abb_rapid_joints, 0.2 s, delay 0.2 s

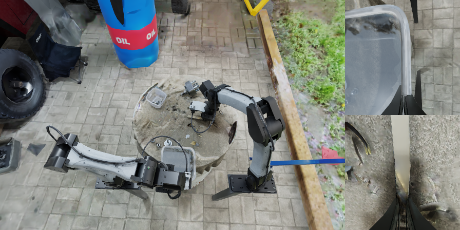R joints 28 116 80 -52 -7 -49, 327 -110 23, 0 13 -99, 98 -21 -3, 11. L joints -99 69 48 -50 -12 -2, -2 57 103, 16 -33 -93, -98 5 -19, 2. Camera -136 48 891, 48 2 -88, 3 -100 -1
T_ROB_R: MoveAbsJ [28.4,115.5,80.5,-51.8,-6.6,-48.9], vmax, fine, tool0;
T_ROB_R: g_MoveTo 11.0;
T_ROB_L: MoveAbsJ [-98.7,69.1,47.6,-50.2,-12.2,-1.6], vmax, fine, tool0;
T_ROB_L: g_MoveTo 2.3;

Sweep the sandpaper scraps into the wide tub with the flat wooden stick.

T_ROB_R: MoveAbsJ [28.1,108.9,72.8,-49.2,-6.1,-43.9], vmax, fine, tool0;
T_ROB_R: g_MoveTo 0.0;
T_ROB_L: MoveAbsJ [-108.7,79.7,53.2,-44.8,-19.0,-16.0], vmax, fine, tool0;
T_ROB_L: g_MoveTo 0.0;
